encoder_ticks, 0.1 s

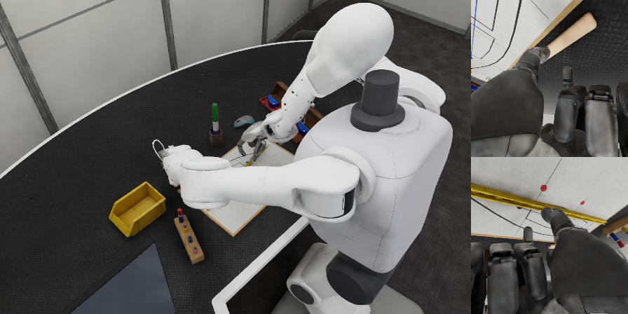R joints 115 -6 -63 97 -34 -33 -29, 440 -33 58, -2 14 -99, -99 14 4, 31, tips -53 -76 196, -49 -114 196, -28 -79 95, -8 -80 88, 11 -87 81. L joints 91 -34 -33 61 -78 -6 -8, 578 181 51, 0 -14 -99, 100 0 0, 34, tips -50 78 191, -49 121 192, -26 85 90, -5 87 85, 13 92 75. Camera -201 729 1111, 47 -50 -73, -73 -68 0
3353,1977,1332,3151,1658,1672,1723,31,-53,-76,196,-49,-114,196,-28,-79,95,-8,-80,88,11,-87,81,3081,1664,1677,2746,1158,1985,1956,34,-50,78,191,-49,121,192,-26,85,90,-5,87,85,13,92,75

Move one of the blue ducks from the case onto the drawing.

3367,1909,1320,3180,1726,1631,1648,39,-54,-74,197,-50,-118,197,-28,-79,95,-8,-80,88,11,-87,81,3081,1664,1677,2746,1158,1985,1956,36,-49,79,191,-49,121,192,-26,85,90,-5,87,85,13,92,75
